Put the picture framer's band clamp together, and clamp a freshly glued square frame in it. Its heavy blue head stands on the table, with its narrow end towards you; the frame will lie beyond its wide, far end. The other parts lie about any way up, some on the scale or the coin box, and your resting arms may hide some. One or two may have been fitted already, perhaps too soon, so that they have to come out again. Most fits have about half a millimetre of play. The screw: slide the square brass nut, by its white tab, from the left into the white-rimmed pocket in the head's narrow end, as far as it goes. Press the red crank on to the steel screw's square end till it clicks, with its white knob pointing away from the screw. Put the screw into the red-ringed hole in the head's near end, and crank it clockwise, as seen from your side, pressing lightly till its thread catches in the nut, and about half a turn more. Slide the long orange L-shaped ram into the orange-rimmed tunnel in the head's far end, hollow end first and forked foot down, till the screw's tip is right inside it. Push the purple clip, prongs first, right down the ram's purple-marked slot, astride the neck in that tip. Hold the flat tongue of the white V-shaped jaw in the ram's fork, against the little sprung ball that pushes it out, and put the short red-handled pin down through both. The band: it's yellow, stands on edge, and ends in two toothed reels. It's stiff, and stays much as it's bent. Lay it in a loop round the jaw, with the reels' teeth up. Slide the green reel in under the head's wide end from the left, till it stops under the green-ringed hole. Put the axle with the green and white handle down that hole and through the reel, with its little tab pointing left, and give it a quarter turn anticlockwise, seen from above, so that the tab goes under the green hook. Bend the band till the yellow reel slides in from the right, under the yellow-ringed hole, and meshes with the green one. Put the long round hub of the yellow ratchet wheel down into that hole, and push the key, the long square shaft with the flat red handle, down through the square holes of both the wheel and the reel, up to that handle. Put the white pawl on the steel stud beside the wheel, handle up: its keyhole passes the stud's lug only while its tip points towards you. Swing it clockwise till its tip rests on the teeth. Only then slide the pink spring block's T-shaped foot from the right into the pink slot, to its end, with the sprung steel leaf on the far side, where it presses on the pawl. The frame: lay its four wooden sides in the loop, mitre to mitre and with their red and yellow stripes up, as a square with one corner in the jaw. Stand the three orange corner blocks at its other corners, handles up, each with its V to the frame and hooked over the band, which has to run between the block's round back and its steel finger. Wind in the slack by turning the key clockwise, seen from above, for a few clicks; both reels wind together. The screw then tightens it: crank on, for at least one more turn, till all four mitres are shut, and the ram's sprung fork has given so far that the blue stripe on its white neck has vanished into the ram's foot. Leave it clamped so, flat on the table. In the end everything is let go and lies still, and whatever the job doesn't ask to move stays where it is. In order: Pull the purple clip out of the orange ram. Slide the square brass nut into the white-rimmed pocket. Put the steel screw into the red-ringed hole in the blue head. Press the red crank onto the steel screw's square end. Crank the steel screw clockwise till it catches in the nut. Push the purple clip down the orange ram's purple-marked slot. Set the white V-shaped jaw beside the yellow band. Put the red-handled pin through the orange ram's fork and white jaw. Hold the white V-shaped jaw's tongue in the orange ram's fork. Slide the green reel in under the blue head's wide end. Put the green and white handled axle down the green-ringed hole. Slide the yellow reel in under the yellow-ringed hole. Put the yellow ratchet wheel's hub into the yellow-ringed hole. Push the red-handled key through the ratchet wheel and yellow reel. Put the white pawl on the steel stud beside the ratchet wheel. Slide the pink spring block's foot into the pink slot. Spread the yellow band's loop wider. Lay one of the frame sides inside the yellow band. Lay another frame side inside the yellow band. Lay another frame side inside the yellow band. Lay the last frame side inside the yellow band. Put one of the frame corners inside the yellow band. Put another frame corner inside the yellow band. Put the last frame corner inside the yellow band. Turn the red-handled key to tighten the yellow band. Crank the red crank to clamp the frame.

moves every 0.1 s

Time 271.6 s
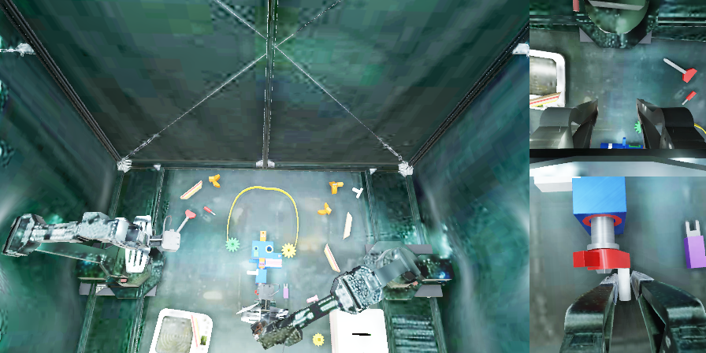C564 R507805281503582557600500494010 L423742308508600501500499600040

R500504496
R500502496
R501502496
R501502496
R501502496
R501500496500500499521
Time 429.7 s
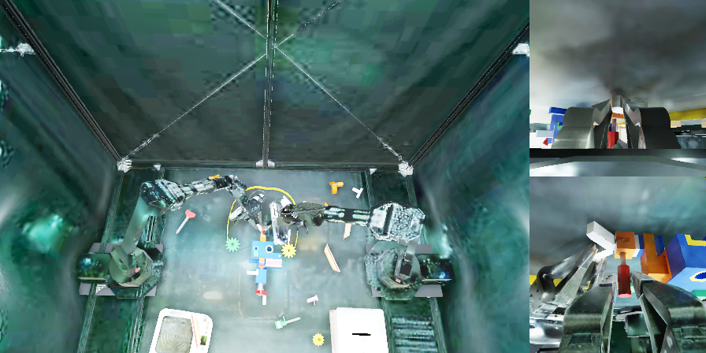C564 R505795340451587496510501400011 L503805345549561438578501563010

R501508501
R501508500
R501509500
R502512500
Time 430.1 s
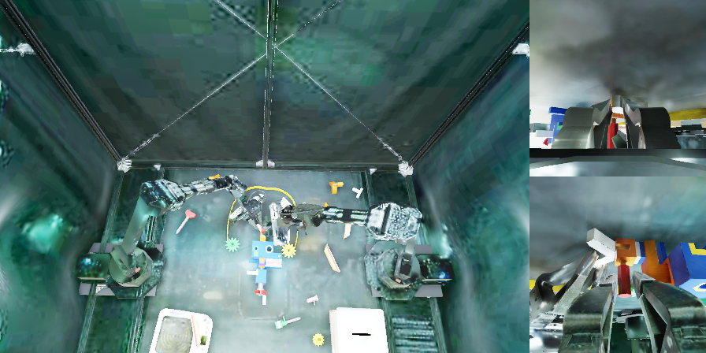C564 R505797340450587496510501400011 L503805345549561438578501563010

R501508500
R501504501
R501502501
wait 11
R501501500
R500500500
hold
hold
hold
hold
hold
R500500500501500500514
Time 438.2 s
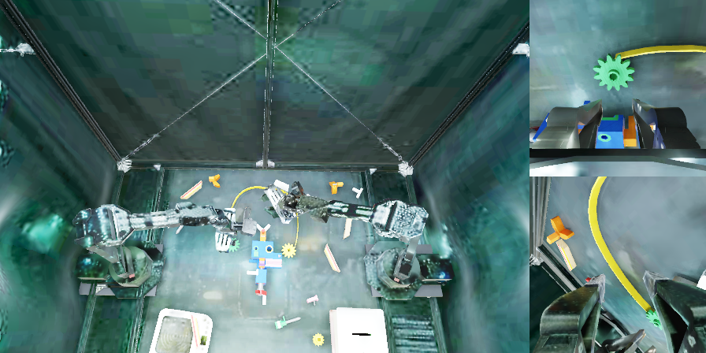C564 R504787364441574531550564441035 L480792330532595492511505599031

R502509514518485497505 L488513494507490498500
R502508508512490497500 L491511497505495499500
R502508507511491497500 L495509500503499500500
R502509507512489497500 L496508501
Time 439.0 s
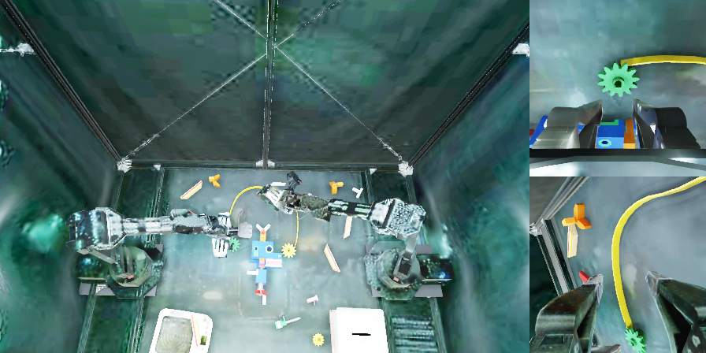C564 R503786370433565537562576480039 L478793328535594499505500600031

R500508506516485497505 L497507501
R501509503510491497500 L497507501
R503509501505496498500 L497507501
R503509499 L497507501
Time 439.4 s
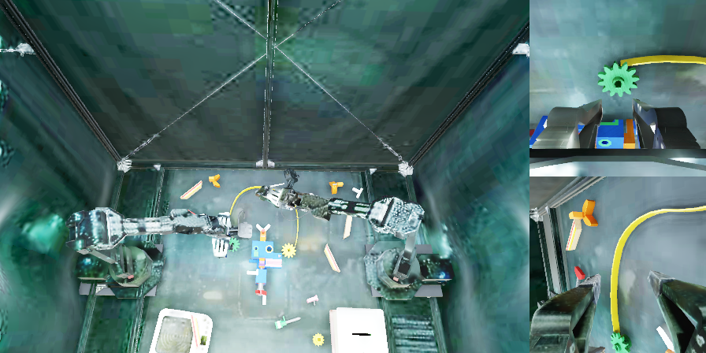C564 R502786372431561538565576496043 L478793328535594499505500600031

R503509499 L497507501
R503509498 L497506501
R503509498 L498506501
R503509499 L498505500
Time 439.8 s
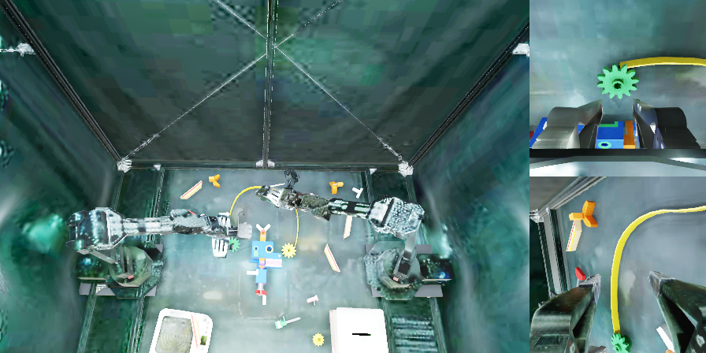C564 R503786372431561539564576495043 L478793329534594499505499600031

R502508498 L498505500
R502508498 L499504500
R502508499 L499504501
R502508499 L499504500
R503509499 L499504500
R503509499 L499504500
R502508498 L499504500
R502508498 L499504500
R502508499 L499504500
R502508499 L499503500
R502508499
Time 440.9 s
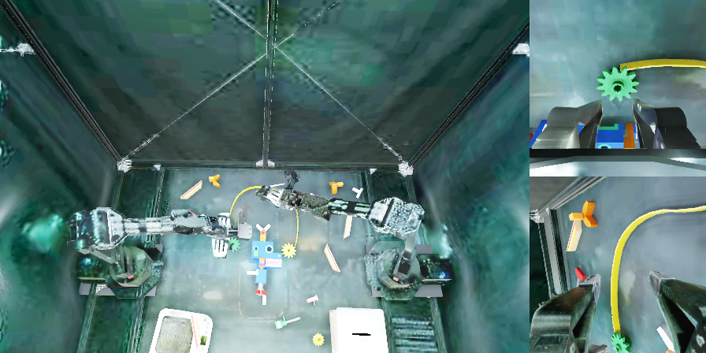C564 R503786372431561539564576495043 L478794329534594499505499600031

R502508499
R503509499
R502507499
R501505499
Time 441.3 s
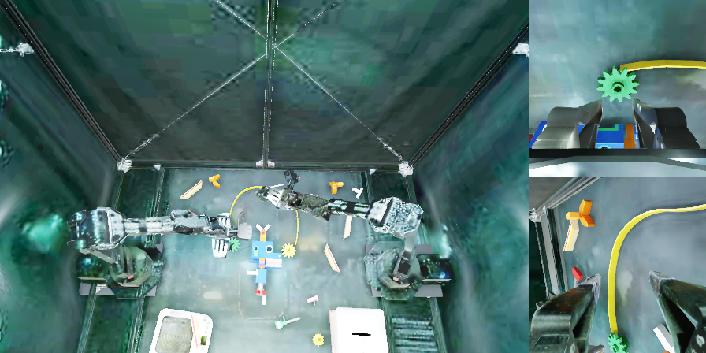C564 R503788372431562538565576495043 L478795328534594499505499600031

R501504499
R501504499
R501503499
R501503499
R501503499
R501502500
R501502499
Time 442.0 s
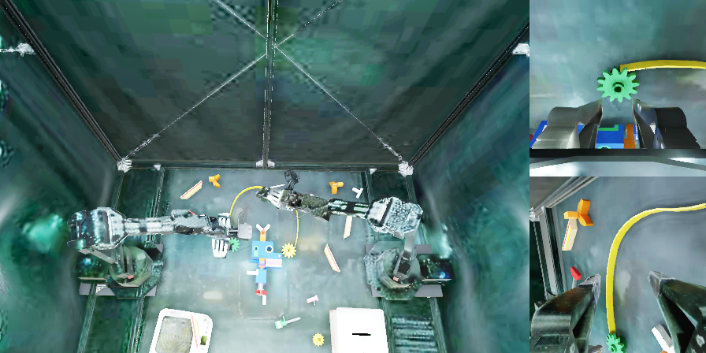C564 R503788371431562538565576495043 L478795328534594499505499600031

hold
hold
R499500501505495499500
R497500501511489499500
R497499502515486499500
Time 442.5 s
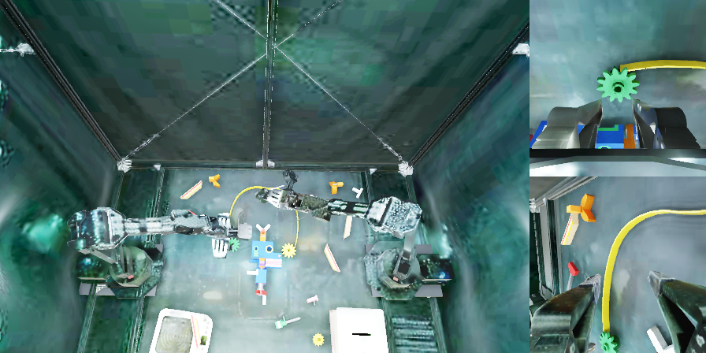C564 R503788371429560537566575504043 L478795328534594499505499600031

R498499503516485499500
R498499501516485499500
R497500499515485499500
R498500498515484499505
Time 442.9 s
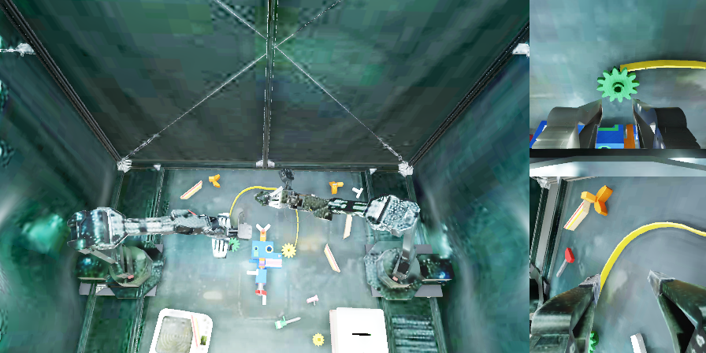C564 R501788371423554535564570531043 L478795328534594499505499600031

R498500497515484499505
R498500495515484499505
R499501494515484499500
R499501492514484500500
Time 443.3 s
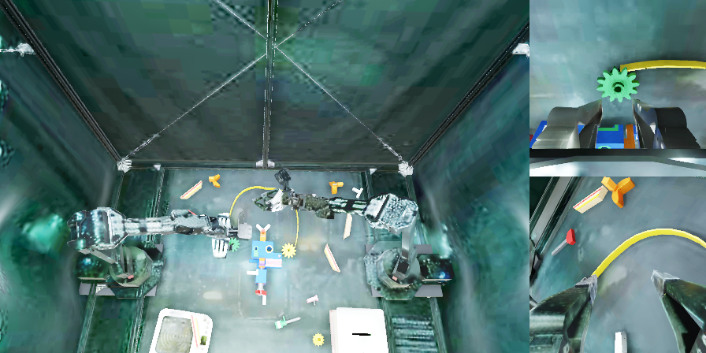C564 R500788369417549528555559559049 L478795328534594499505499600031

R499501492514484501500
R500501491514484501500
R501502489513484501500
R502503488513484501500
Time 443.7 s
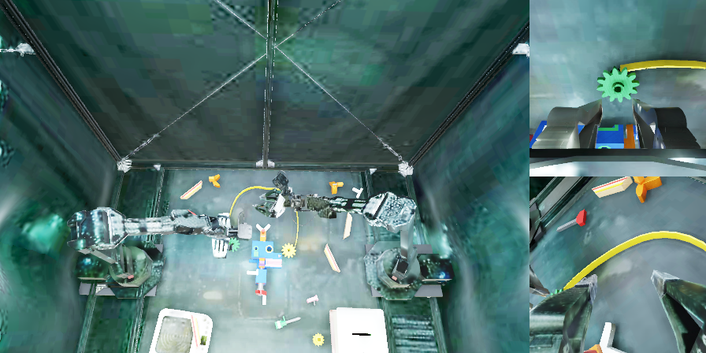C564 R500788365412544518540547579049 L478795328534594499505499600031

R502503487513483501500
R503503486512483501500
R504503485512483501500
R505503484512483502500
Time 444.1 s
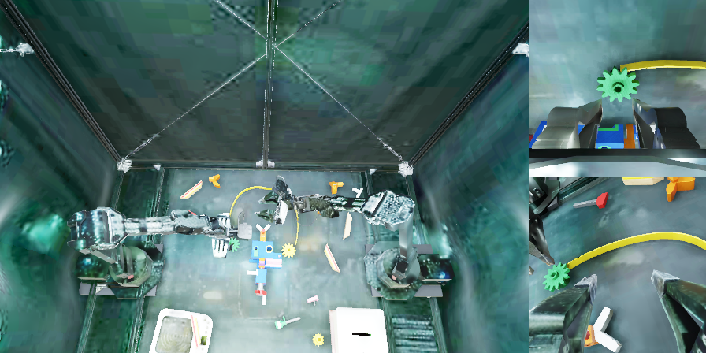C564 R500789360409541506520532592049 L478795328534594499505499600031

R506504483512483503500
R507504482511482503500
R508504481510482503500
R509504480510482504500
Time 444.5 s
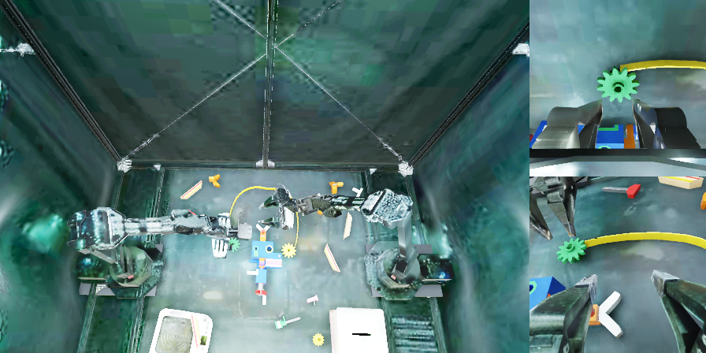C564 R503790353408538491497517598049 L478795328534594499505499600031

R510504480509483504500
R507503487505489502500
R507502489504491502500
R508503489504491502500
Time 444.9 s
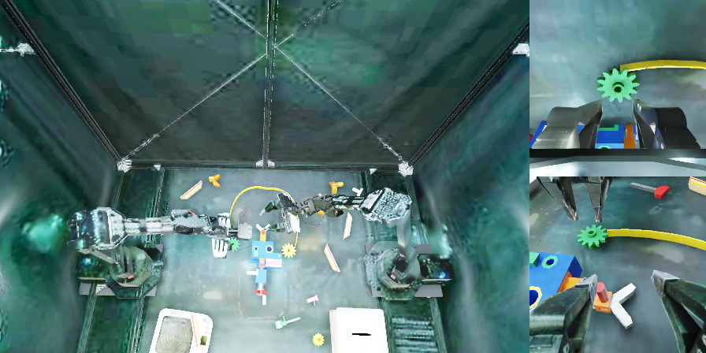C564 R505791347409536479481508598049 L478795328534594499505499600031

R508502489504491502500
R507502492503493502500
R505501493502494502500
R506502494501495501500
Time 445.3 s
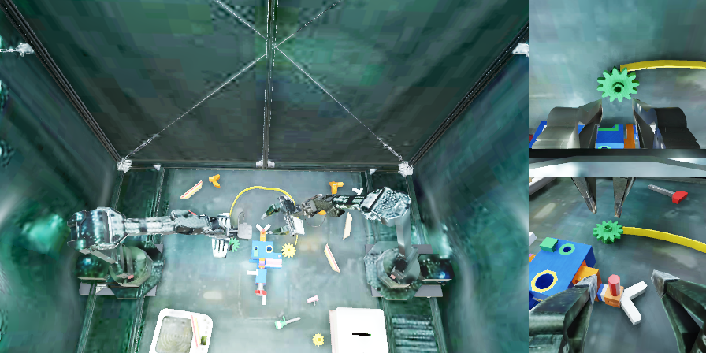C564 R507791343411535472470502596049 L478795328534594499505499600031

R506502494501495501500
R506502494501495501500
R505501496501497501500
R503501498
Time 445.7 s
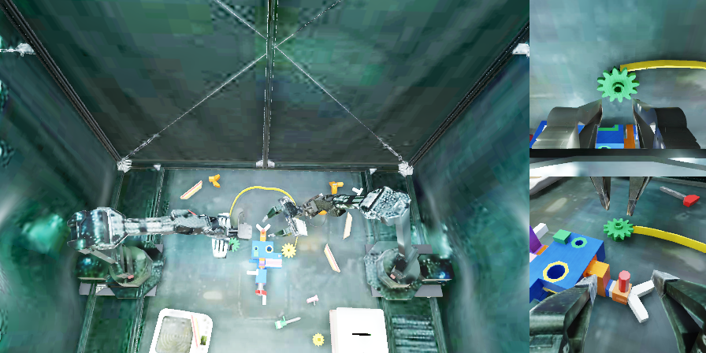C564 R508792341412534467465499594049 L478795328534594499505499600031

hold
hold
hold
L499505501
L498510501
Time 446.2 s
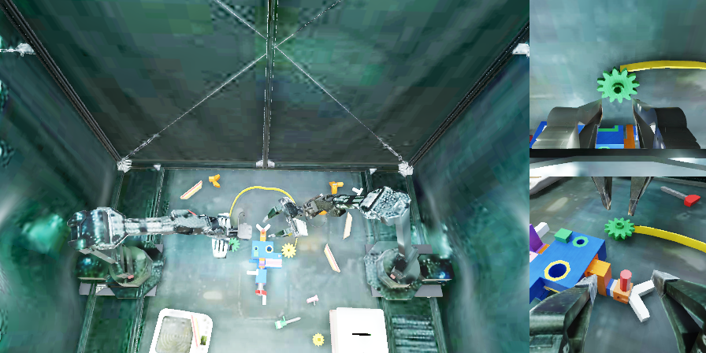C564 R509792341412534467465499594049 L477795328534594499505499600031

L498509500
L499509500
L499508500
L498509500
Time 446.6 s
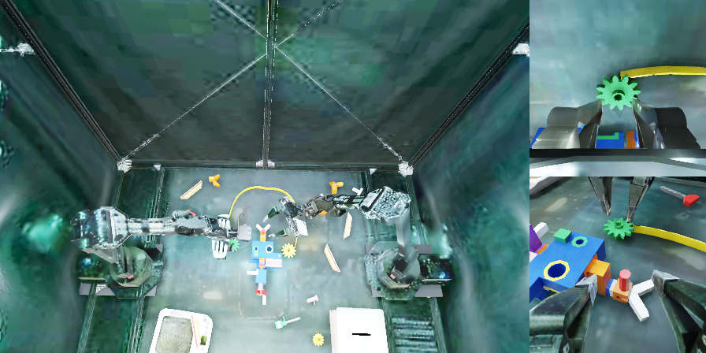C564 R509792341412534467465499594049 L477798328534594499505499600031

L498509500
L500509500
L500510500
L499508501
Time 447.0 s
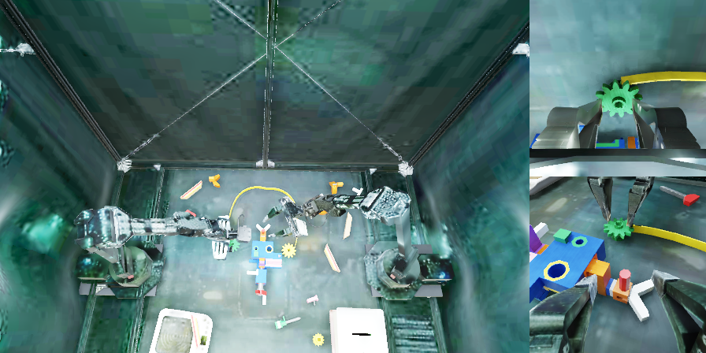C564 R509792341412534467465499594049 L477801328534594499505499600031

L499505501
hold
L499502500
L499502500
L499502500
L499502500
L499502500
L499502500
L499502500
L498502500
L499502500
L499502500
L499502500
L499502500
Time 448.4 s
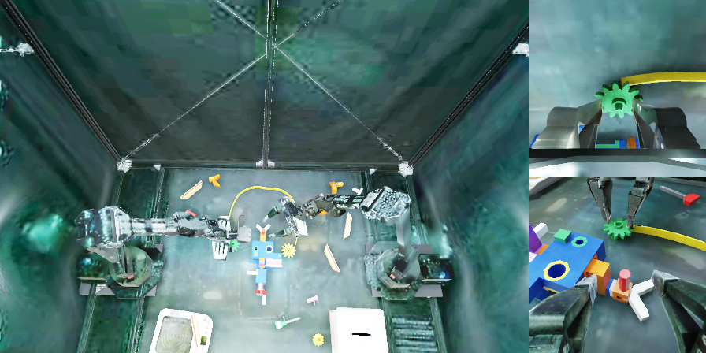C564 R509792341412534468465499594049 L477801328534594499505499600031

L499502500500500501469
L499502500500500501469
L498502501500500501481
L498503500499500501485
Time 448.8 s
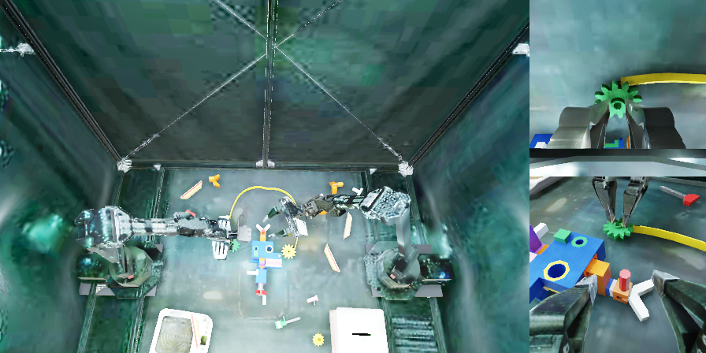C564 R509792341412534468465499594049 L477801328534594499505499600015

L498503500499500501485
L498502500500500501485
L498502500
L498502499
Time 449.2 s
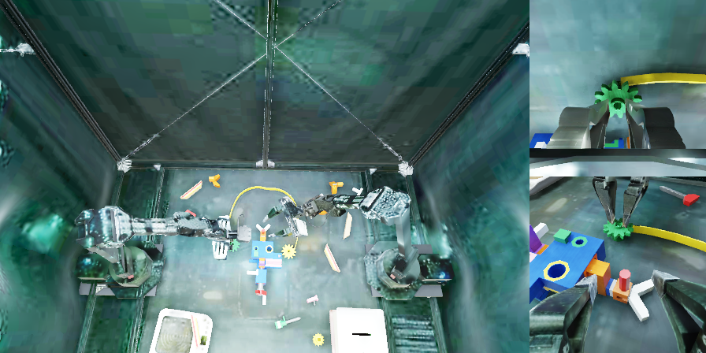C564 R509792341412534468465499594049 L477801329534594499505499600015

L498502499
L499502500
L498502500
L498502500
L499502500
L499502500
L498502500
L498502500
L499502500
L499502500
L498502500
L498502500
L499502500
L499502500
L498502500
L498502500
L499502500
L499502500
L498502500
L498502500
L499502500
L499502500
L505502496
L512502492
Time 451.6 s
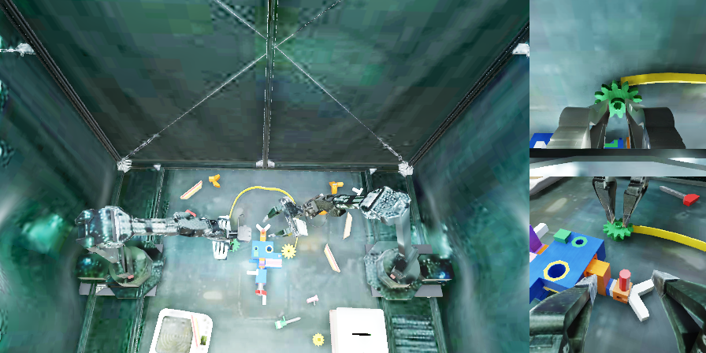C564 R509792341412534468465499594049 L478801328534594499504499600015

L518501490
L521501487
L515501489
L514501488
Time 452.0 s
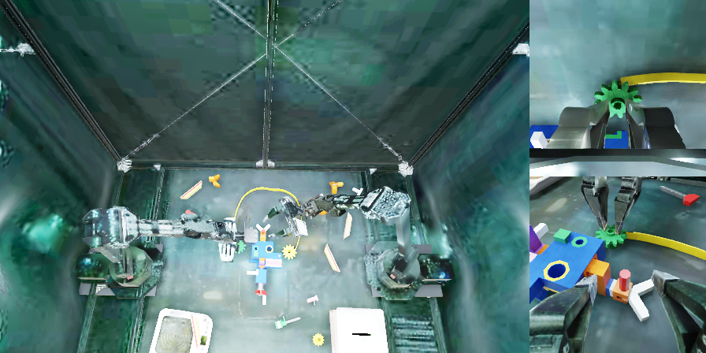C564 R509792341412534468465499594049 L483801327534594500503499600015

L514501488
L514501488
L510501490
L509501491
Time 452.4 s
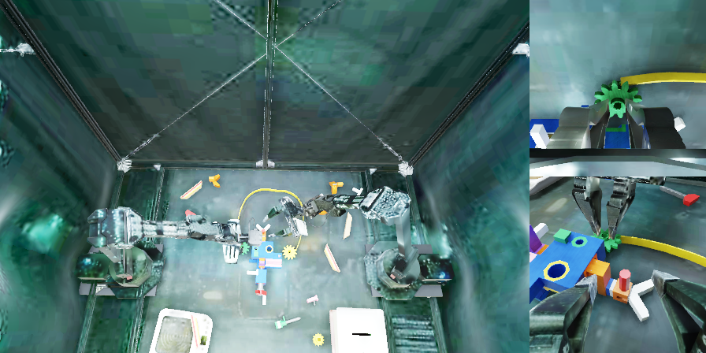C564 R509792341412534468465499594049 L487801326534594500503499600015

L510500492
L511501493
L511501493
L511500493
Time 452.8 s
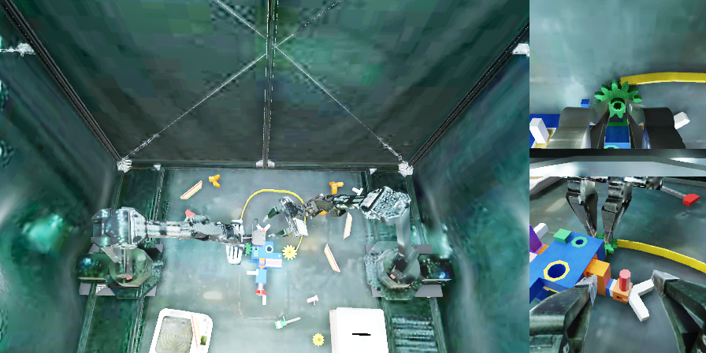C564 R509792341412534468465499594049 L489801325534594500503499600015

L508501494
L505501495
L503501495
L503501495
L503501496
L502501495
L502500495
L502501495
L502501495
L502501495
L502501495
L502500495
L502501495
L502501495
L502501495
L502500495
L502500495499501501514
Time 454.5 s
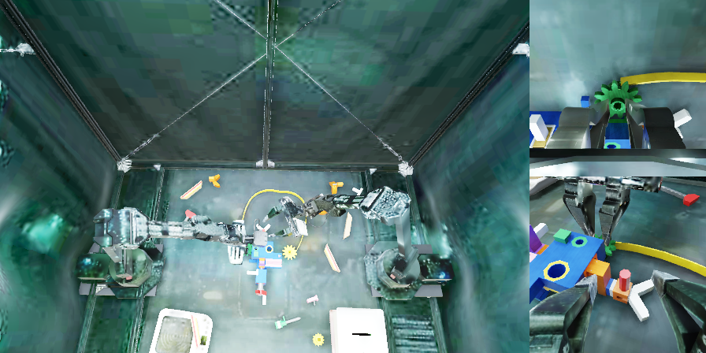C564 R509792341412534468465499594049 L491801325534594500504499600016

L502501495499501501509
L502501495499501501507
L501501496
L501501496
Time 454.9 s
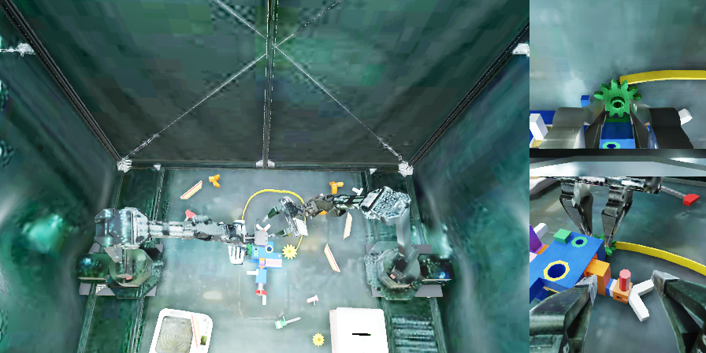C564 R509792341412534468465499594049 L491802325534594500503499600023

L501501495
L501501495
L501501495
L501501495
L501501495
L501501495
L501501495
L501501495
L501501495
L501501495
L501501495
L501501495
L501501495
L501501495
R512501498 L499491495
R523501495 L498481495
R529499496501499500500 L492481498500501498484
R527495496 L491481501500501495484
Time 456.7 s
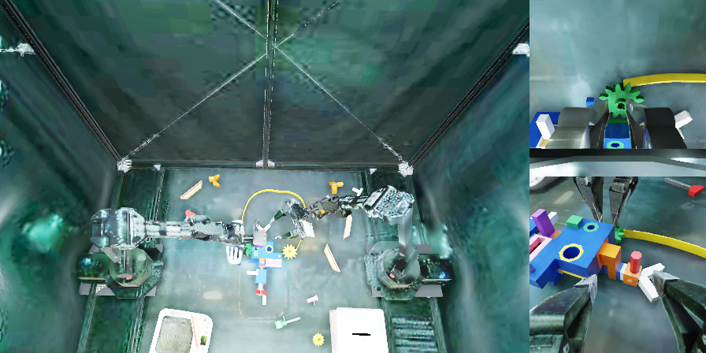C564 R516793340412535467465501594049 L488799324532595498505500600012

R523495495 L490486503500501494492
R518496495 L491489504500500495500
R514497495 L492492506500499495500
R511497497501499501500 L492493505500499495500
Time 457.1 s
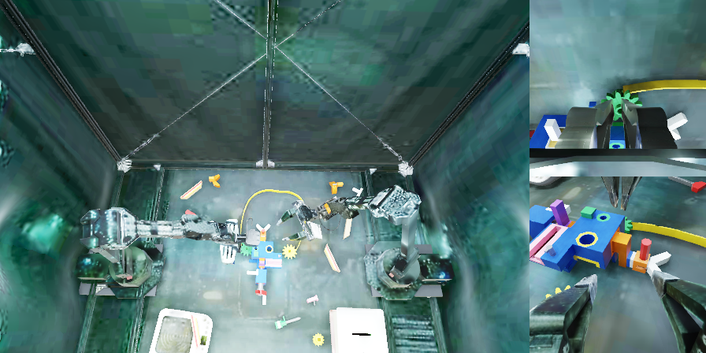C564 R522793338412535467465501594049 L484798324535593498506501600006

R510497497 L493494506500499495500
R509497497 L494495505501499495500
R509497497 L494496505501499496500
R508497497 L494495504501499496500
